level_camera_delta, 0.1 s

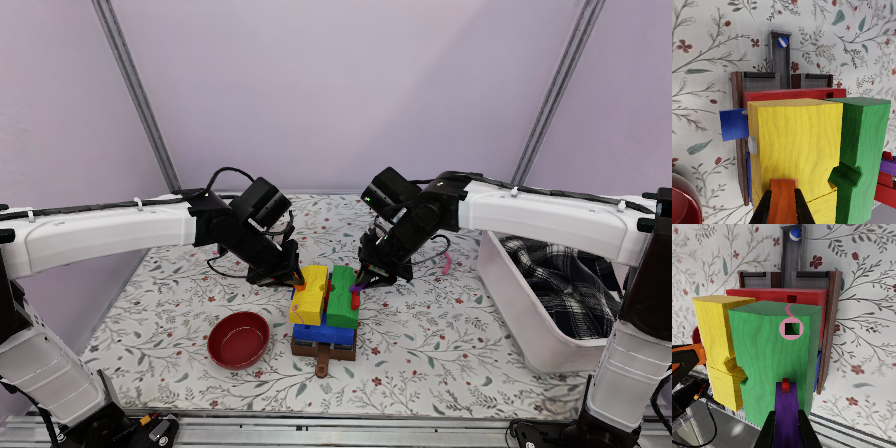R 48 482 400, -47 88 6, 88 47 -7, 15. L -83 500 418, 47 87 17, 88 -46 -8, 15. Camera 649, 0 64 77, 100 1 0

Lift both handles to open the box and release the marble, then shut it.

R493512504499502500485 L504509501502501502485
